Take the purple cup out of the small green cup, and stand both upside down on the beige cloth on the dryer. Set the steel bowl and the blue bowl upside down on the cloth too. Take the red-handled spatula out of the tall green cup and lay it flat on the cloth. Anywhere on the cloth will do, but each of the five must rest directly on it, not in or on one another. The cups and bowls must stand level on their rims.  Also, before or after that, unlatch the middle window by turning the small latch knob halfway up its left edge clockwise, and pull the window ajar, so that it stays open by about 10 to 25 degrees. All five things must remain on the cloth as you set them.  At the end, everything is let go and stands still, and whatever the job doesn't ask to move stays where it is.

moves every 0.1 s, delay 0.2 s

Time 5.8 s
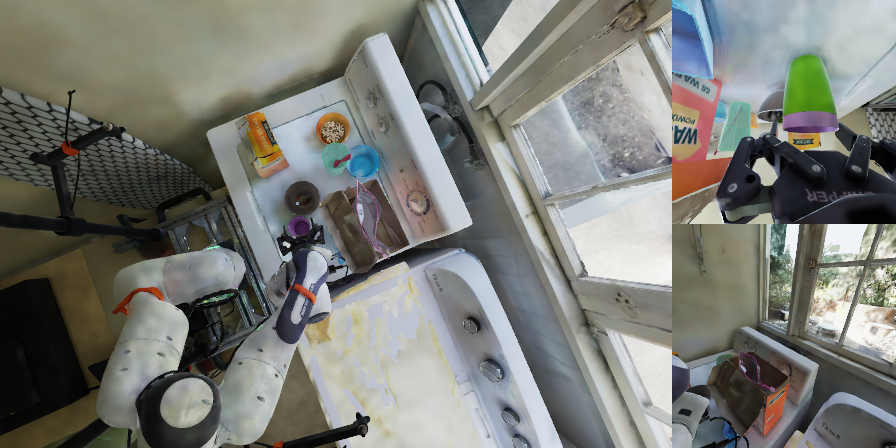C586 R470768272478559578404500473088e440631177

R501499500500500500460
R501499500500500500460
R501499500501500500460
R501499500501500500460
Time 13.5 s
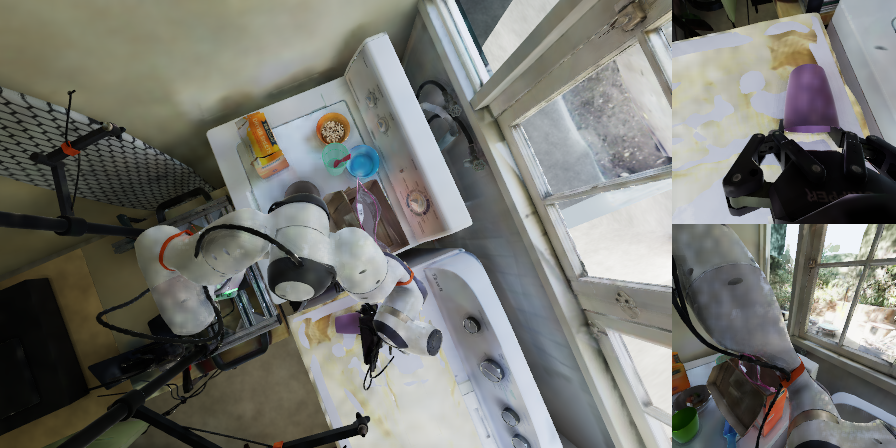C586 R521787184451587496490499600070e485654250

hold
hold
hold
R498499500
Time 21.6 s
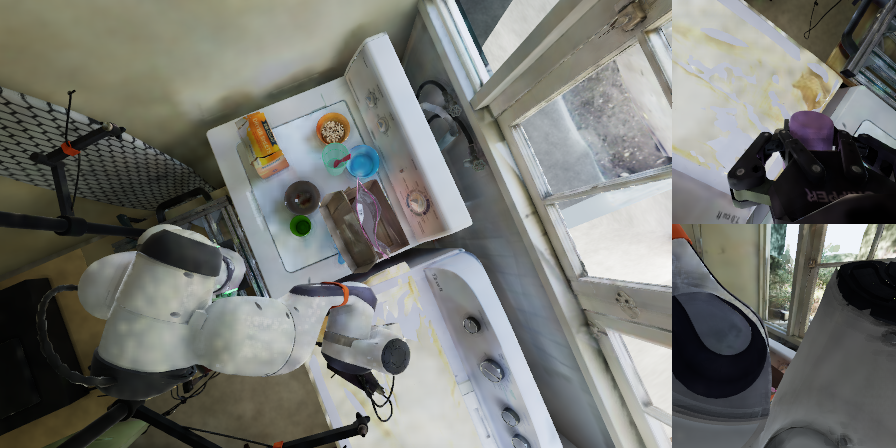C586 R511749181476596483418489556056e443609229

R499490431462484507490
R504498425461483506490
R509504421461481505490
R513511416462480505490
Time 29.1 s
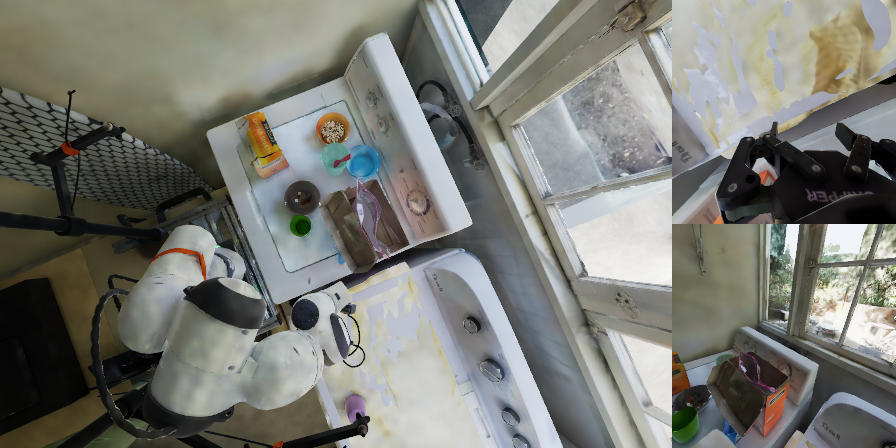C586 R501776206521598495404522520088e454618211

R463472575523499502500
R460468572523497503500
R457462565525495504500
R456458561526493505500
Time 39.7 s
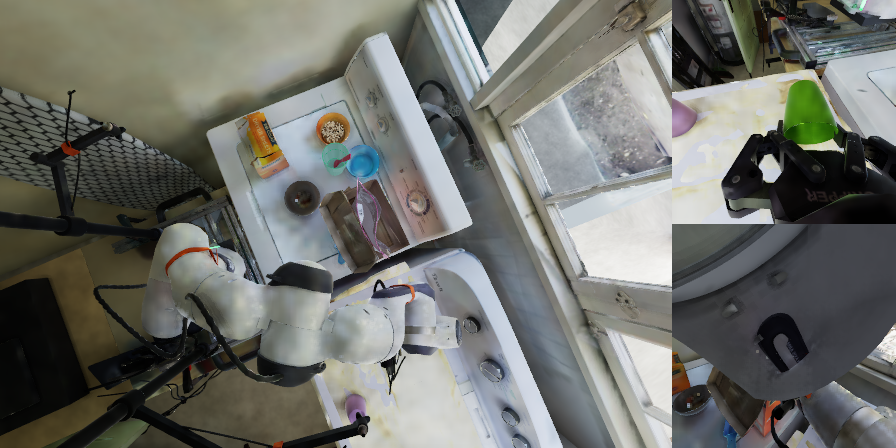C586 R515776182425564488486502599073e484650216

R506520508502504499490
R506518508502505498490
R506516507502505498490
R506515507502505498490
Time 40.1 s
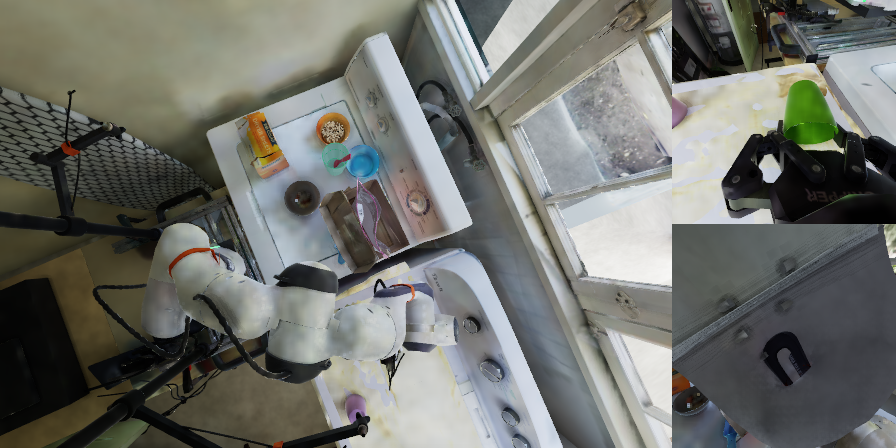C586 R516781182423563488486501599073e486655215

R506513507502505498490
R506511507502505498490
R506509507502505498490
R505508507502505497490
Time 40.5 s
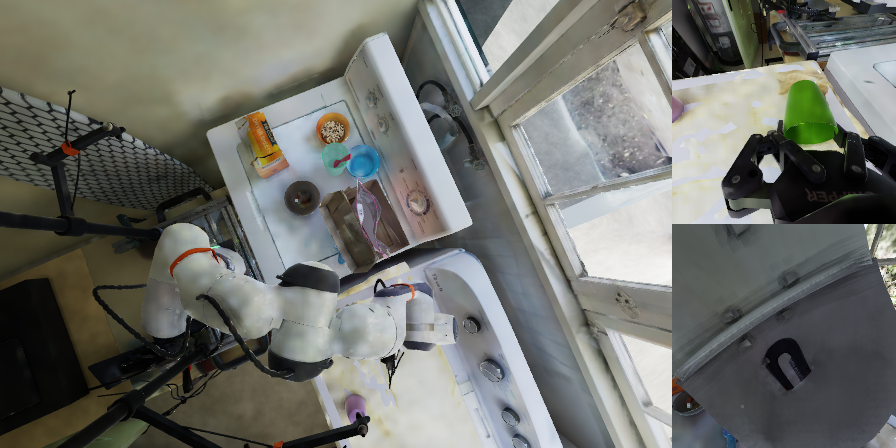C586 R516783182423563488486501599073e486657215

R505507508502505498490
R504507508502505498490
R504507507501504498490
R502506505501504498490
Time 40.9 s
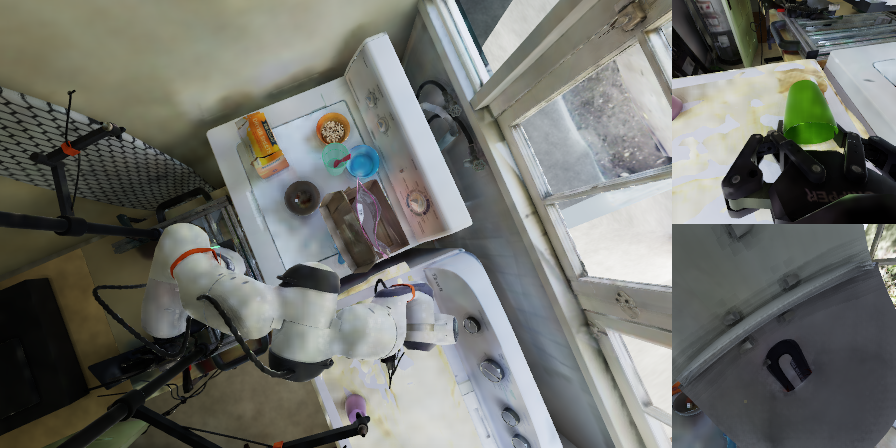C586 R516784182423563489487501599073e486657214

R502505504
R501505503e502503503
R501504503
R501504502
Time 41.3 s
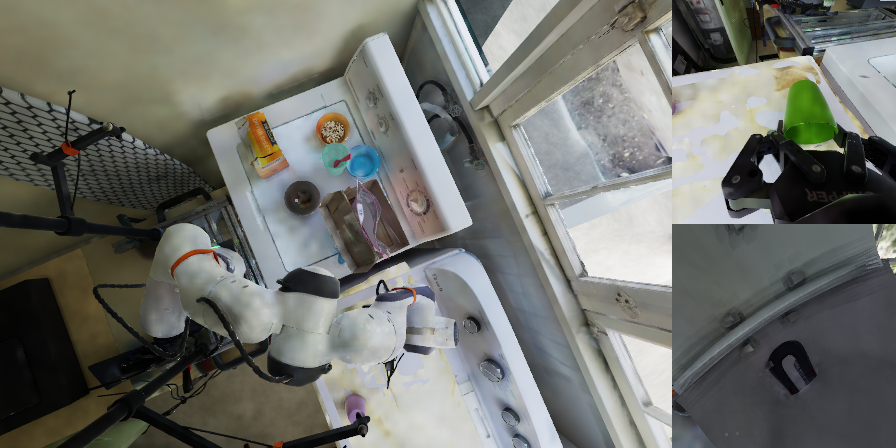C586 R517785183424565493490499600073e486657213

R500504501
R500504500
R500503500
R500503500499498500515
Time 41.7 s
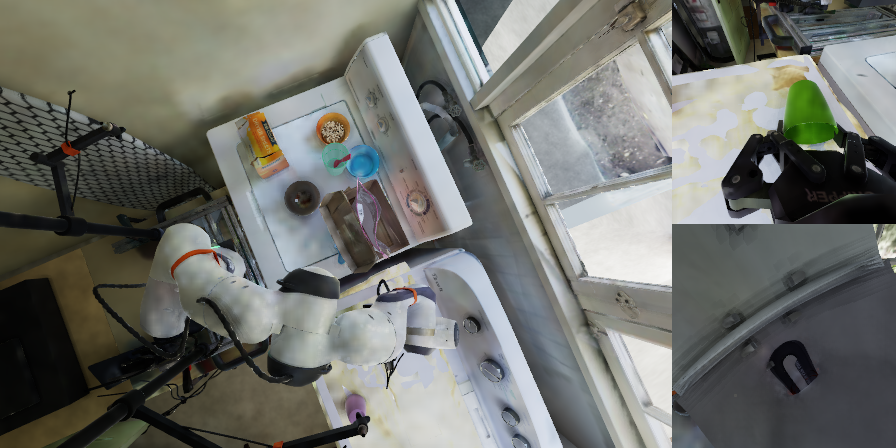C586 R517785184424565494492499600073e486658212

R500503500499498500515
R500503499499498500515
R500502498498498500510
R500499496
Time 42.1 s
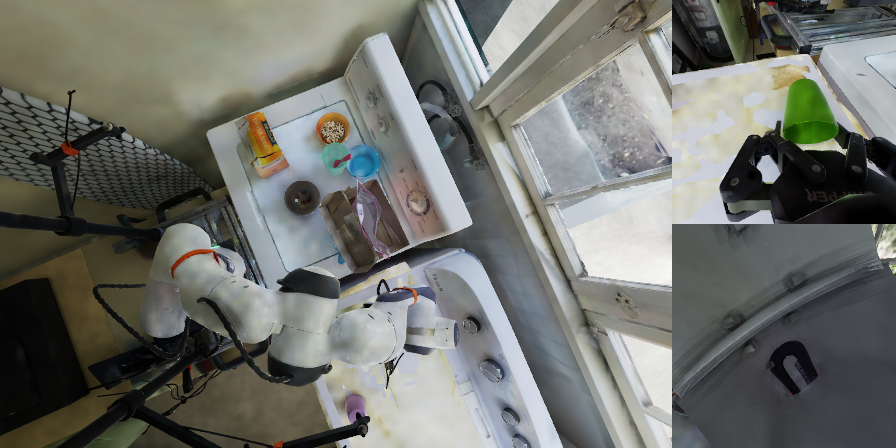C586 R517785184424565495492498600083e486658213

R500496495
R500495496
R500495497
R499496498
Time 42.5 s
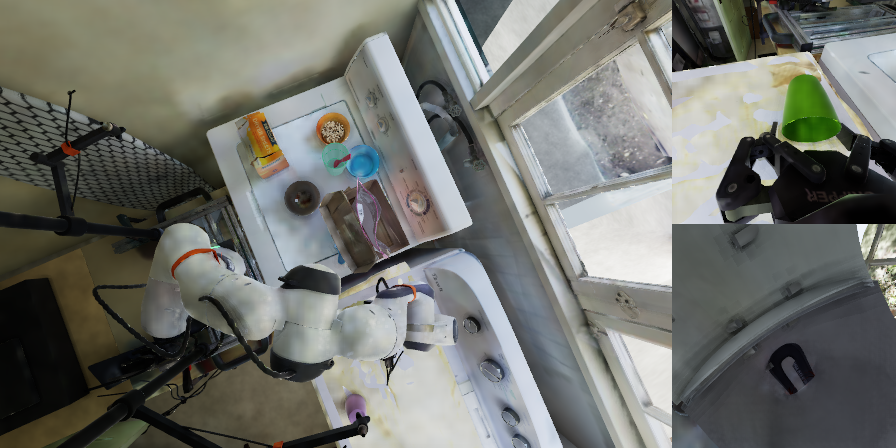C586 R517787184424565493490500600088e487659214

R499496499
R499497500
R498497501
R496496501502500495500
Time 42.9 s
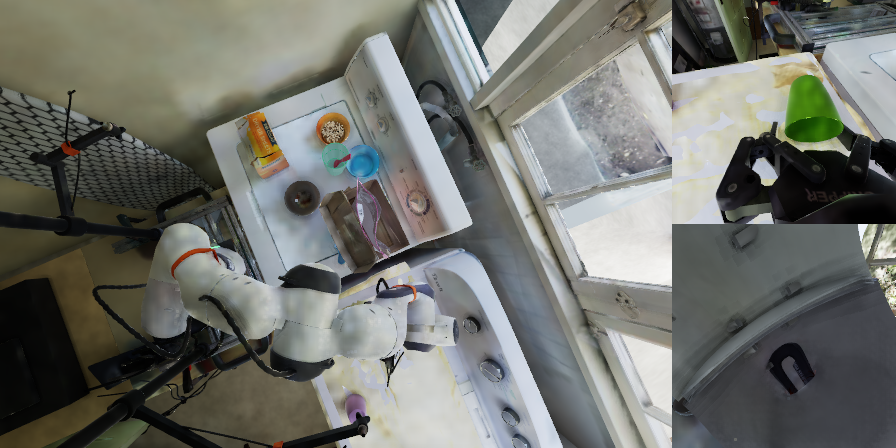C586 R517786184424565492490501600088e487658214

R494495501502500489500
R489493501503500479500
R484489501504501471500
R477486502506501464500
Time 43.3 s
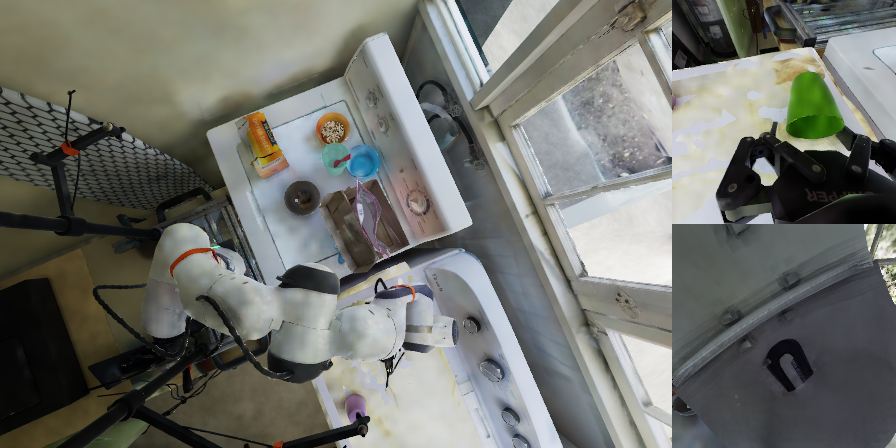C586 R519787183429570492490501599088e485654214

R472483504507501460500
R468486507507500459500
R467490510507499458500
R469496513507499461500
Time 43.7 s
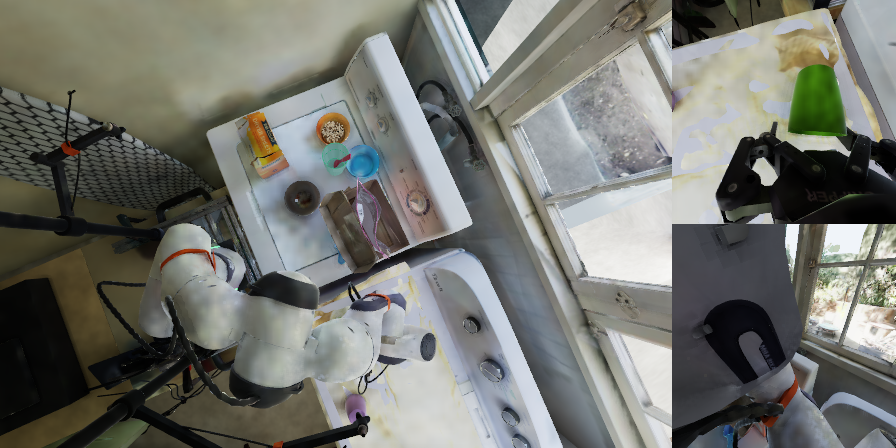C586 R519787180460591494491503600088e474637211

R472500513506498464500
R478502510504498470500
R484504507503498475500
R490503506503498481500
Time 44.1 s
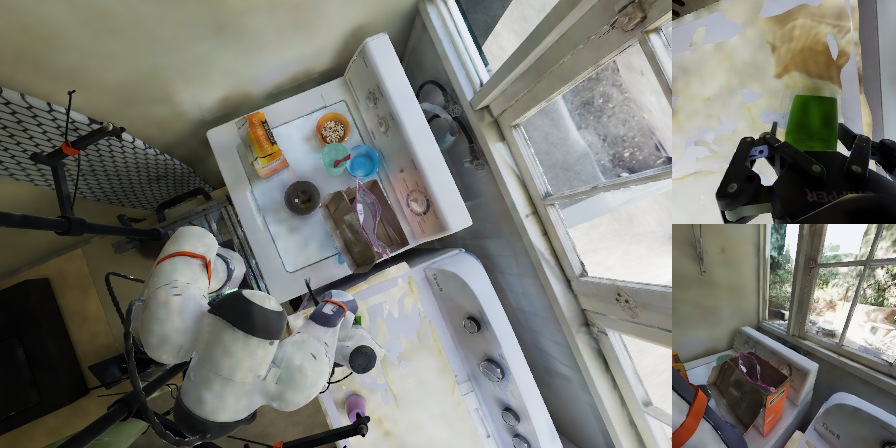C586 R512787181500600499493501600088e461626205

R496504506503498486500
R501504506502497491500
R504504507501496494500
R506503508501496497500
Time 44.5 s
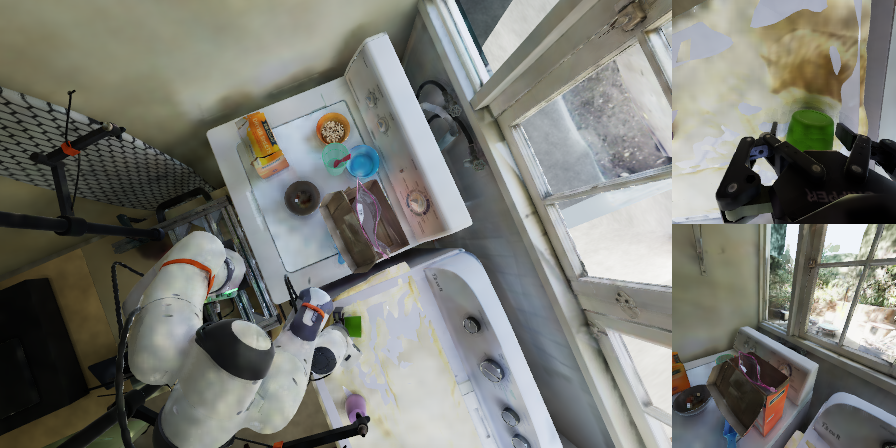C586 R508787181519598500495501600088e456626195

R505502508501496498500
R505502507501496498460
R504502506501496498460
R503502504501497499460
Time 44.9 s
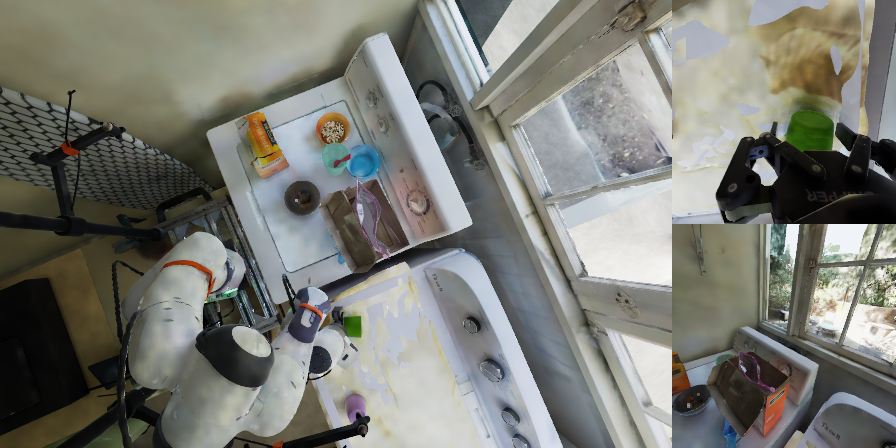C586 R508788182521598501494501600087e455627193

R501502502501498499460
R500502500501499500460
R500501500500500500460
R500501500500500500460
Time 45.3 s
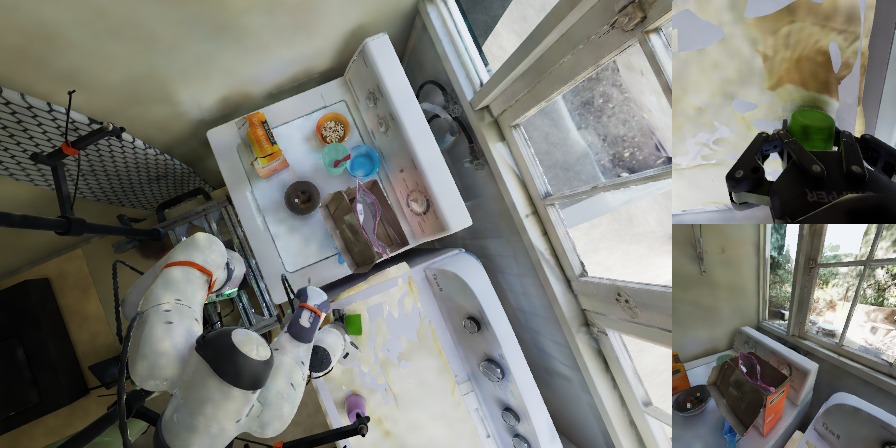C586 R509788183522597502492500600061e455628192

R501501500500500500460
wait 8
R501489500
R501477500
R505468500497491503490
R506460499495483507490
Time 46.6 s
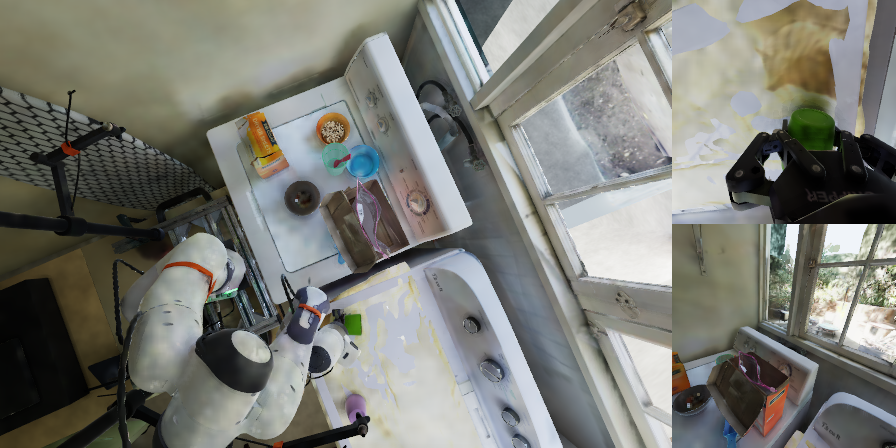C586 R510788183523597502491500600061e454627193

R510456494490474512490
R514455491486468515490
R518458484482466516490
R521461479480466517490
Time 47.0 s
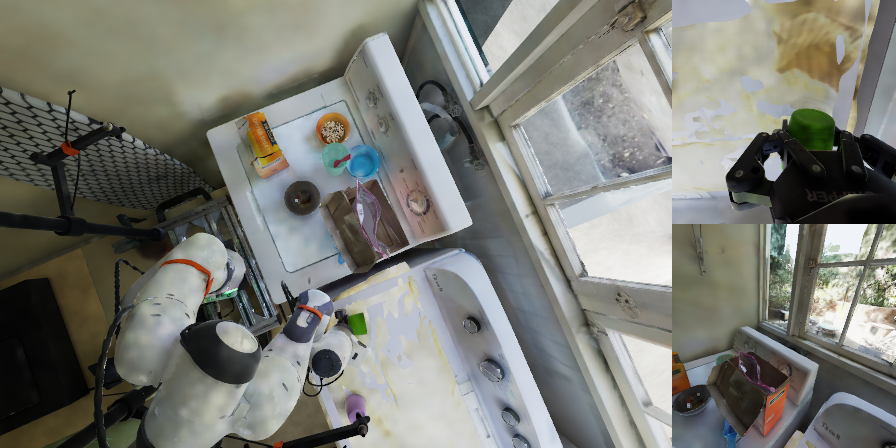C586 R513781183517599502473503596061e452622198

R523466470477467517490
R524470463475469517490
R525474457472472516490
R527477454470475515490
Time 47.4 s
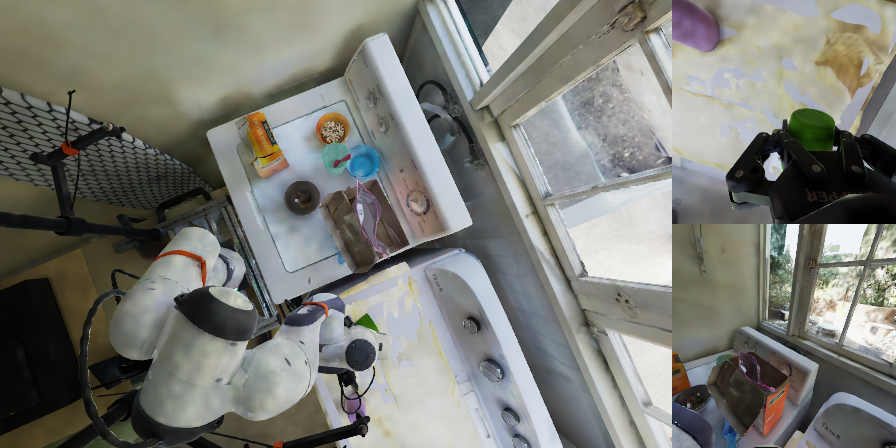C586 R520771178503599486438513577061e453618209

R529480451468477513490
R532483448467478512490
R534486445465479511490
R536487443465479509490
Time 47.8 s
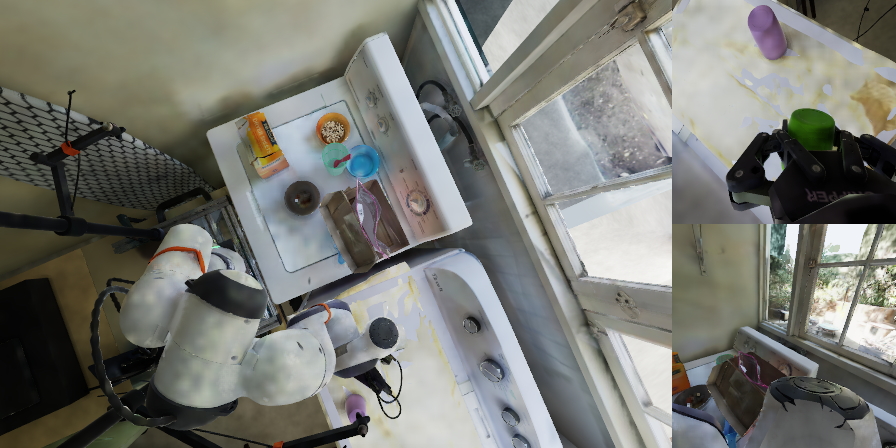C586 R527765165497590457415521549061e457619215

R537488441464479508490
R538489440464478507490
R538490439465478506490
R539492439466477505490
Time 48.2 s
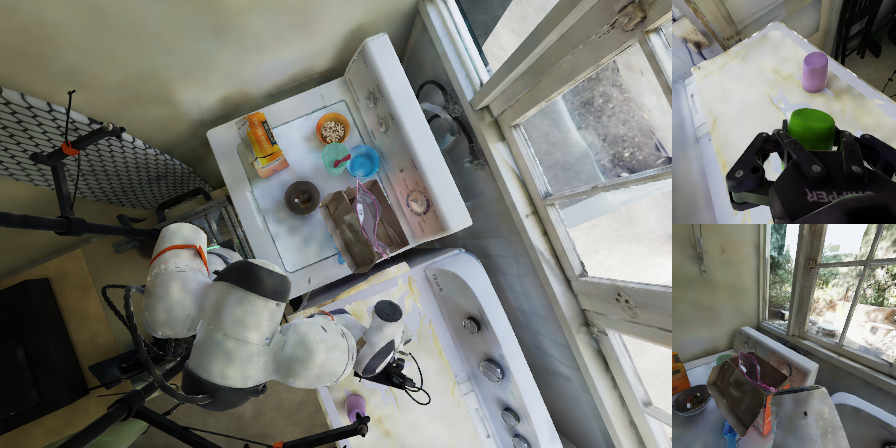C586 R536762147504567426403520513061e467627218

R537495443470478505490
R535498448472479504490
R531499457477482504490e528539508
R528498465480484503490
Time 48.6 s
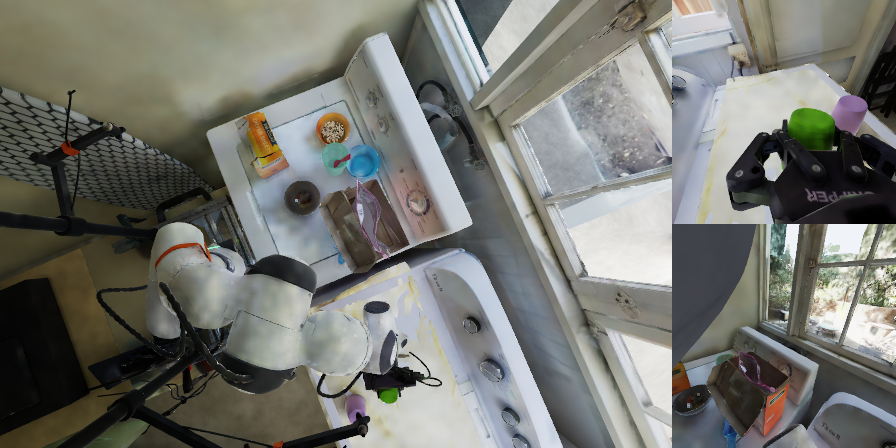C586 R544762131518546413402511485061e476636219

R524503475484487501490
R521508482488490499490
R515513490492494497490
R512514494495497496490
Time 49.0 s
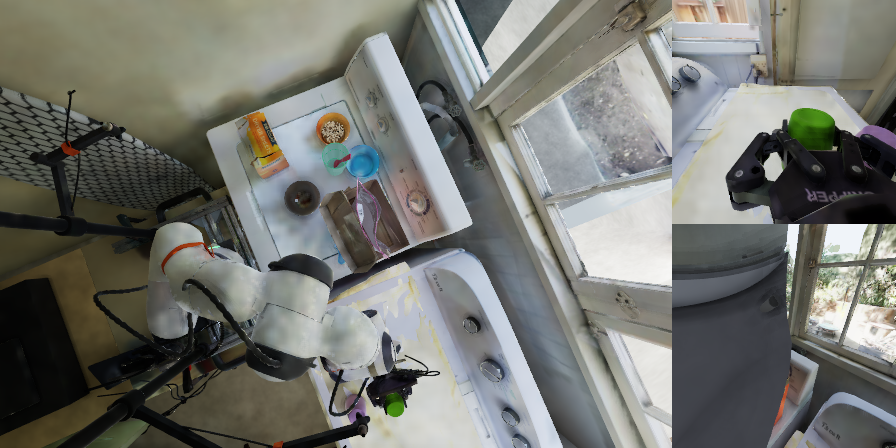C586 R549765121530532410405499468061e482646220

R510511496497499495490
R510508498498500494490
R509504498499500494490
R508502498499501494490
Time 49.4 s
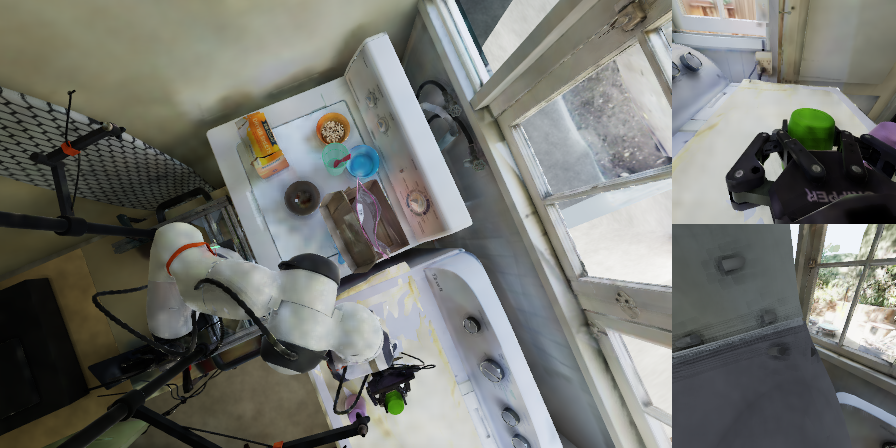C586 R550772120533529410407496464061e486653220

R508500499499501494490
R507499499499501494490
R506498500499501495490
R505498500500501495490
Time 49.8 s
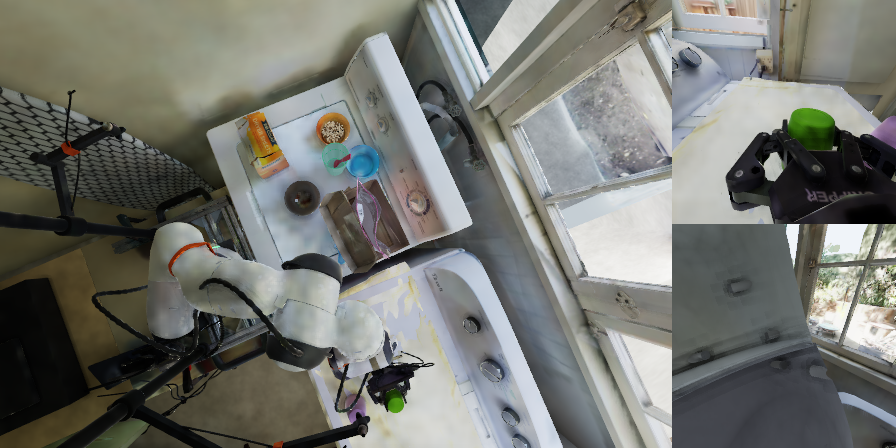C586 R551775119534528410407496464061e487657220

R505498500500501495490
R505498501500501495490
R504497501500501495490
R504497501500501495490
R504498501500501495490
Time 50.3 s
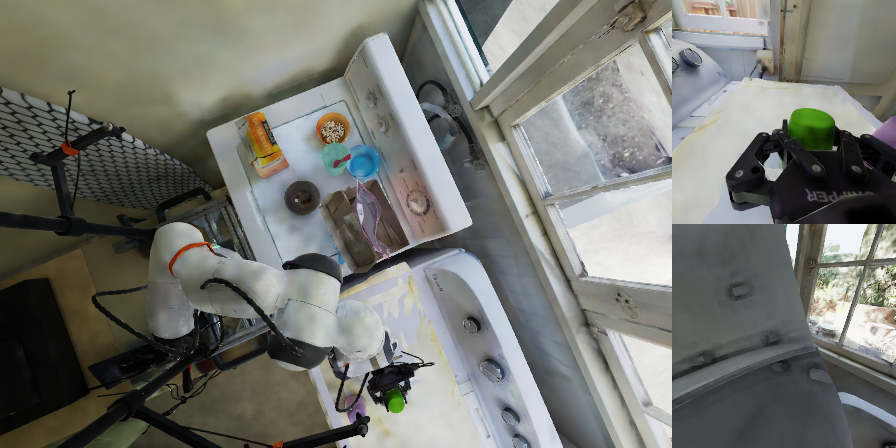C586 R551775119534527410407496464061e488657220

R504498501500501497490
R502498501
hold
R499499499
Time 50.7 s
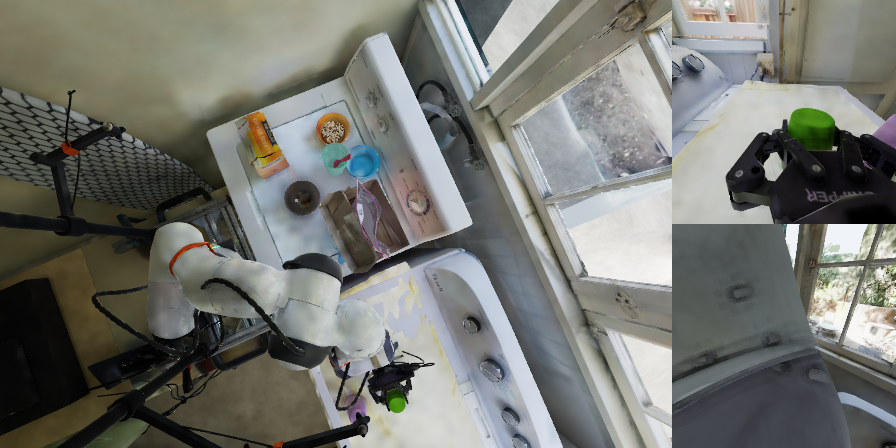C586 R553775119535526410407499464061e488658220

R498499499
R498499499
R498499499
R498499499
R499499499
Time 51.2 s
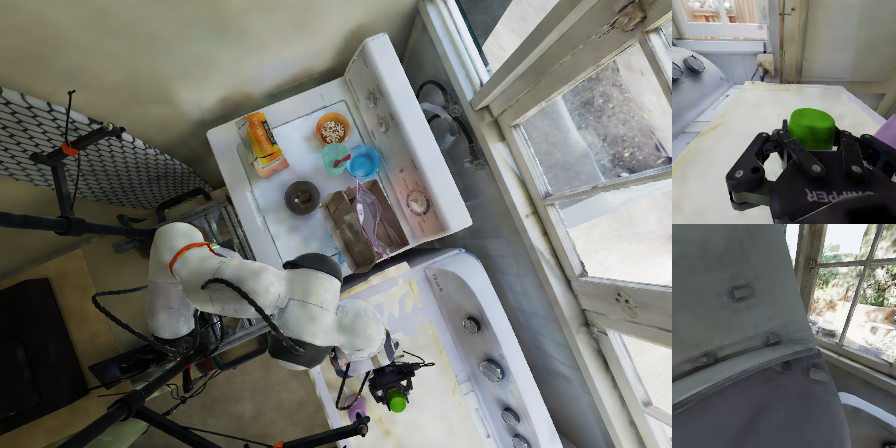C586 R553775119534526410407500464061e488658220

R499499499
hold
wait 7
R499499499500500500528
R499499500500500500528
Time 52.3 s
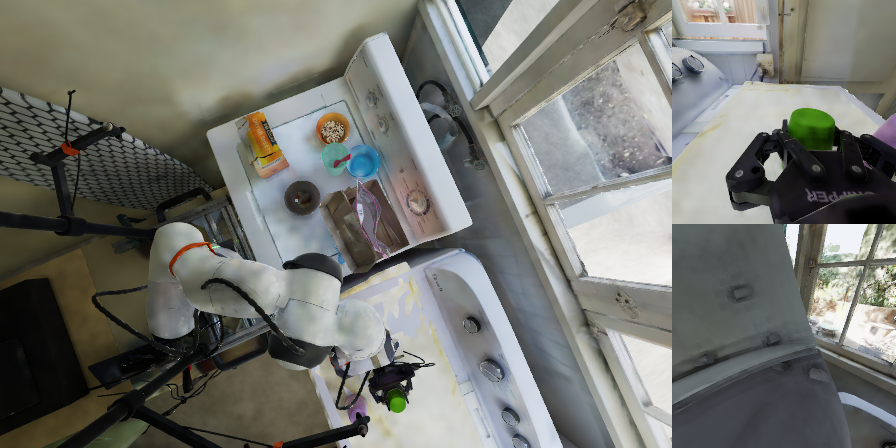C586 R552775119534526410406500465061e488658220

R499499500500500500528
R500499500500500500521
R500499500500500500512
hold
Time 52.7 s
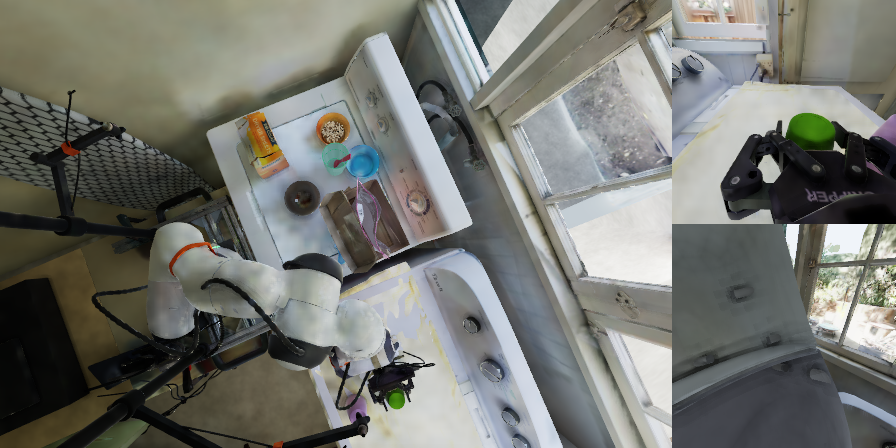C586 R552775119534526410406500465080e488658220

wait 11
R498489505
R497479509
R493461517
R489446525
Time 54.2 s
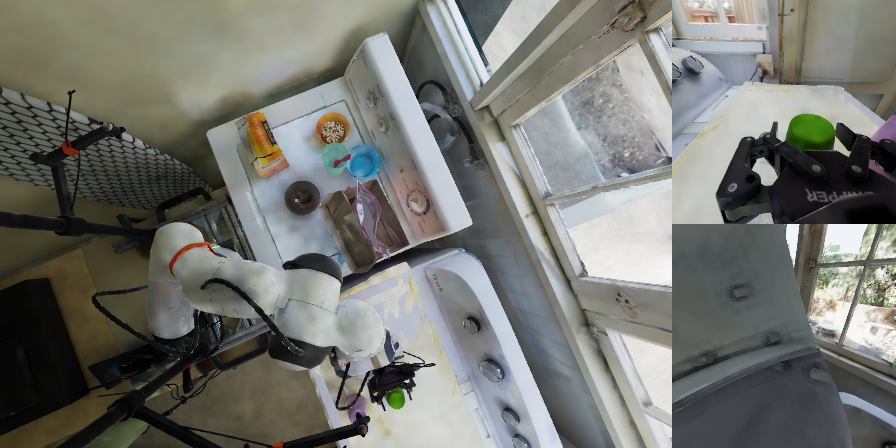C586 R552774119534526410406500465088e487656220

R479434538501500504460
R470429549502500507460
R461429558505501508460
R455431563507503508460
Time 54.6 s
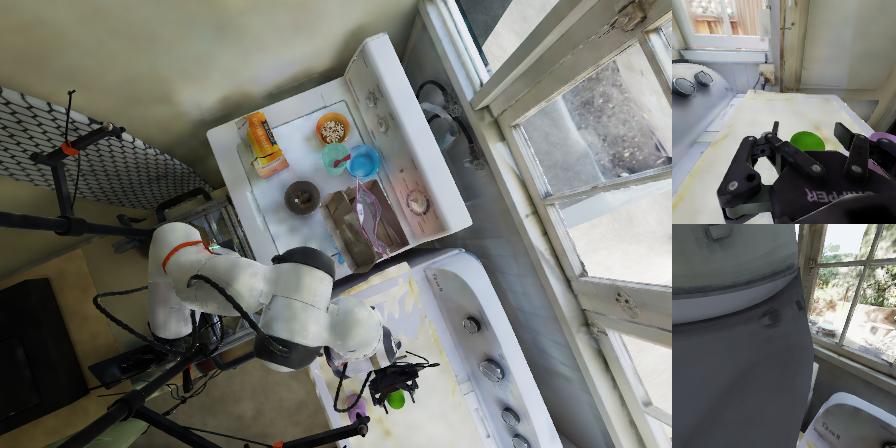C586 R552760124534525409407498464080e482645224

R451435566512505506463
R450437567515506504472
R450441570521506502481
R450444571525507500490
